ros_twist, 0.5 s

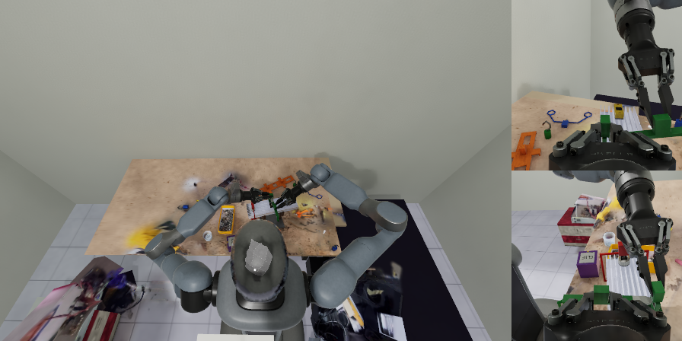R 428 -83 246, -28 72 -64, 96 22 -17, 22. L 503 -55 238, 22 -91 -35, -97 -23 0, 14. Camera -122 -9 1254, 62 3 -78, 1 -100 -3

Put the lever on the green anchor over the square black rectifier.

right_twist: {linear: {x: 0.020, y: 0.003, z: -0.001}, angular: {x: 0.00, y: 0.02, z: 0.02}}
right_gripper: {position: 0.000}
left_twist: {linear: {x: 0.000, y: 0.000, z: 0.000}, angular: {x: 0.00, y: 0.00, z: 0.00}}
left_gripper: {position: 0.000}
